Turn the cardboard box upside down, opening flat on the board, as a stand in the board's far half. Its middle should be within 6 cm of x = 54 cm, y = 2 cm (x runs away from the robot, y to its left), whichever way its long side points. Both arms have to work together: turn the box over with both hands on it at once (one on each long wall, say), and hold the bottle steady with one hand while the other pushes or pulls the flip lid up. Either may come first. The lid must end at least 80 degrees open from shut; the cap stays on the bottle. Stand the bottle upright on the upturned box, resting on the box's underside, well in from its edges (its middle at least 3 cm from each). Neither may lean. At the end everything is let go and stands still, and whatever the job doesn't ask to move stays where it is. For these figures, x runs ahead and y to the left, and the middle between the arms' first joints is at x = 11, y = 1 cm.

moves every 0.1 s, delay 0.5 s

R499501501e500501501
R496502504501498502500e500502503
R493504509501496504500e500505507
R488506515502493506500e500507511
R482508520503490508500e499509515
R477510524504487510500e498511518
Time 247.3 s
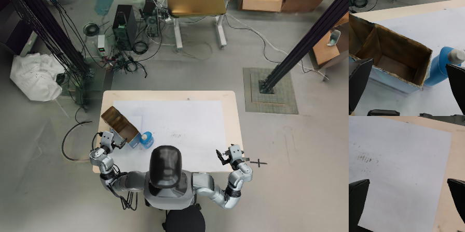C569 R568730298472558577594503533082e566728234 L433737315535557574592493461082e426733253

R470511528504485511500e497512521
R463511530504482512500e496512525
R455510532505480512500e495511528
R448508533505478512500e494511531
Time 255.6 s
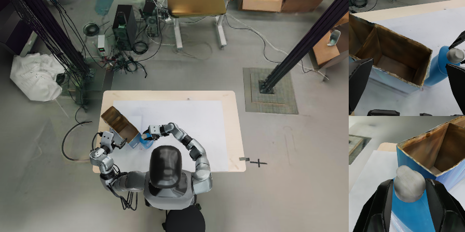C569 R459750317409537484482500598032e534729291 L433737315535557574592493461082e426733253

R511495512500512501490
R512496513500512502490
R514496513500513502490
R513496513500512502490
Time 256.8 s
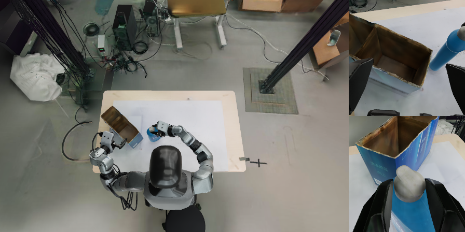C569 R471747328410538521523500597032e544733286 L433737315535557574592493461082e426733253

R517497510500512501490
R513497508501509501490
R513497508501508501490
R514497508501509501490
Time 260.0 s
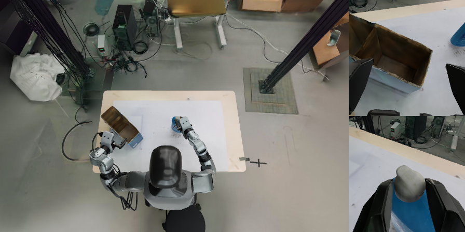C569 R509746344456538581588500548032e549741270 L433737315535557574592493461082e426733253

R514499500501507500490
R516498501501508500490
R519499500500509500490
R520500500500509499490
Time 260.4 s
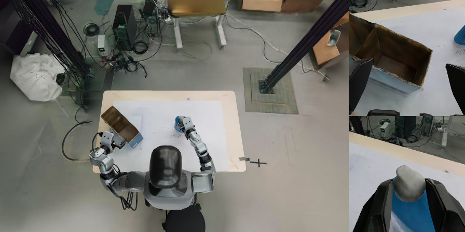C569 R515746344464539585592500540032e548741269 L433737315535557574592493461082e426733253

R515500499500507499490
R514500499500507499490
R516500499500507500490
R519501499500509499490
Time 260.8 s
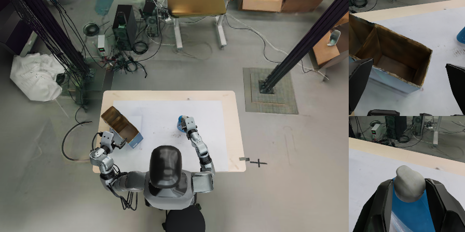C569 R519746345471538588595500531032e548742267 L433737315535557574592493461082e426733253

R520501498501509499490
R514500498501507499490
R515499499501507499490
R515498499501507500490
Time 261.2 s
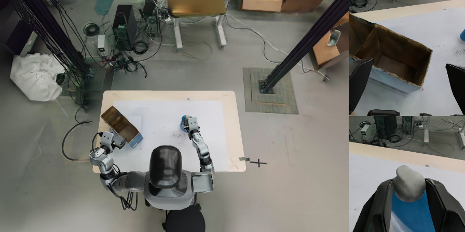C569 R524746345479538590597500523032e547742266 L433737315535557574592493461082e426733253

R519500498500508499490
R519501497500509499490
R515500498500507499490
R514500498500507499490
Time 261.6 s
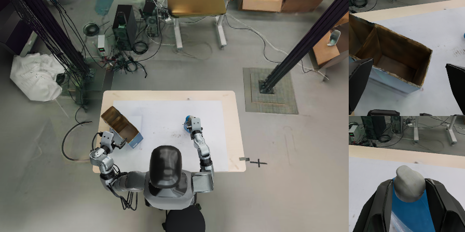C569 R530747345487539591599500514032e547743265 L433737315535557574592493461082e426733253

R516500497500507499490
R518500497500508499490
R519500497500509499490
R514501497500507499490
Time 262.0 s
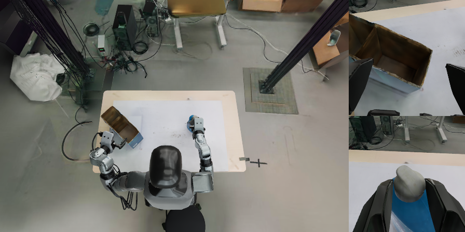C569 R535746345496538592600500505032e546743264 L433737315535557574592493461082e426733253

R514501497500507499490
R516500496500507499490
R518500496500508499490
R519500496500508499490
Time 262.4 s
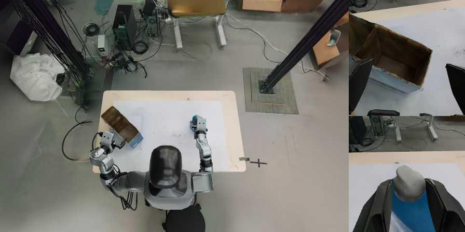C569 R541746344504538592600500496032e546744263 L433737315535557574592493461082e426733253

R514501496500506499490
R514501495500507499490
R515501494500508499490
R517500493500509499490
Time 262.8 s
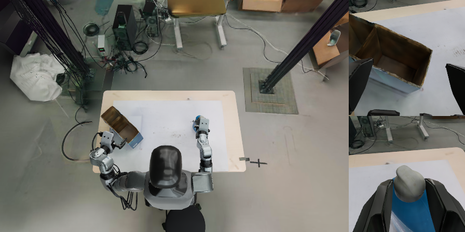C569 R546746344512539592599500487032e545744263 L433737315535557574592493461082e426733253

R518500493500509498490
R513500494500506498490
R513500493500506499490
R513500492500507499490
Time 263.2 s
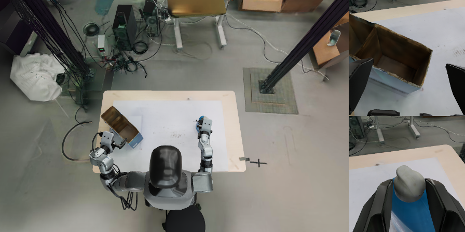C569 R551746343519539590598500479032e544744263 L433737315535557574592493461082e426733253

R515500490500508499490
R516501489500508498490
R512500491500506498490
R511499492500506499490
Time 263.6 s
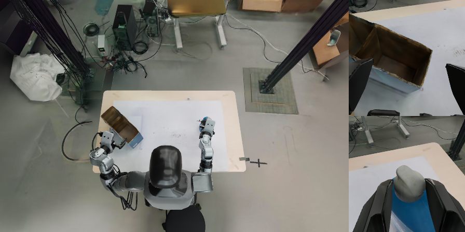C569 R556746341528539588595500470032e543745262 L433737315535557574592493461082e426733253

R512498491500506499490
R514499489500508499490
R514500488500508499490
R510500491500506499490
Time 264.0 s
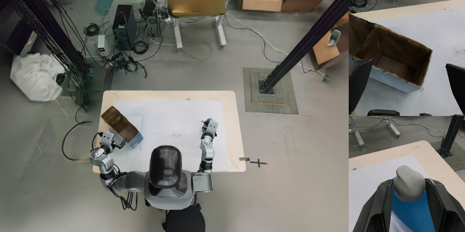C569 R561747338536539585592500461032e542745261 L433737315535557574592493461082e426733253

R510499491500505498490
R509499492500505498490
R509500491500505498490
R509500492500505499490
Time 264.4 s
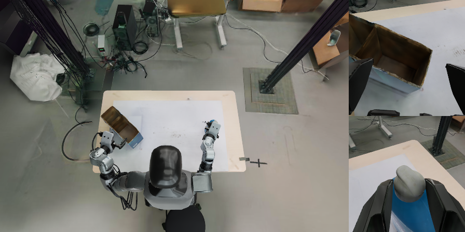C569 R565747336542539582589500454032e541745260 L433737315535557574592493461082e426733253

R508499493500504499490
R507499494500504499490
R506499494500503498490
R505499495499503498490
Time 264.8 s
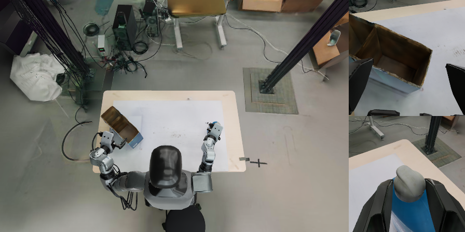C569 R568747333548539579585500448032e540746259 L433737315535557574592493461082e426733253

R505500496
R503502496500502499490
R502503497
R502503497500501499490
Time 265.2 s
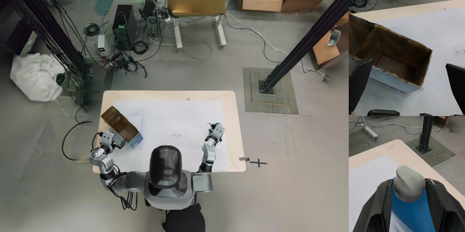C569 R571747331552539576582500443032e540746259 L433737315535557574592493461082e426733253

R503503498
R503503497500501499490
R503504497499502499490
R503503497
